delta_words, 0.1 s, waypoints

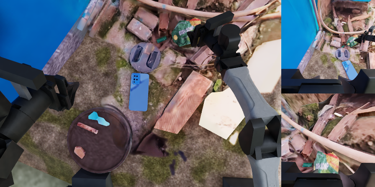R 164 751 258, -46 45 77, 89 21 41, 53. L -242 437 23, 23 69 69, 95 -1 -31, 52. Camera 760, -9 100 -1, 100 9 0

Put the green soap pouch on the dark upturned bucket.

R left 10 up 12 tipnear 1 tipleft 2 close 5 L right 0 tipaway 0 open 1
